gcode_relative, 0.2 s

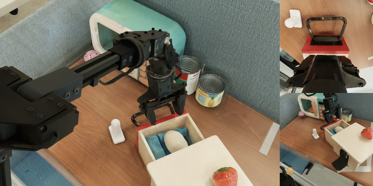R 347 -2 110, -11 -25 -96, 91 -42 0, 47. Camera 60 -192 600, 47 41 -78, 66 -75 0

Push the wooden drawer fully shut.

G91 G1 X7.2 Y20.1 Z-19.3 A-7.9 B3.4 C-0.2 S48.2
